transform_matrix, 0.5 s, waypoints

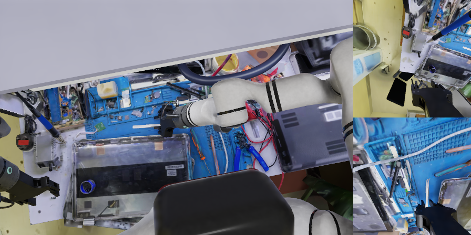R 271 50 27, 12 47 -87, -98 19 -4, 24. L 134 344 156, -38 -6 -92, 18 -98 -1, 53. Camera 147 22 850, 15 -3 -99, -19 -98 0
right matrix: -0.146 -0.982 0.120 0.271 -0.863 0.186 0.469 0.050 -0.483 -0.035 -0.875 0.027; gripper: 0.024
left matrix: 0.908 0.184 -0.377 0.134 0.173 -0.983 -0.063 0.344 -0.382 -0.008 -0.924 0.156; gripper: 0.053

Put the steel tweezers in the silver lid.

right matrix: -0.136 -0.985 0.110 0.270 -0.865 0.172 0.471 0.049 -0.483 -0.031 -0.875 0.015; gripper: 0.021
left matrix: 0.908 0.184 -0.377 0.134 0.174 -0.983 -0.062 0.344 -0.382 -0.009 -0.924 0.156; gripper: 0.054
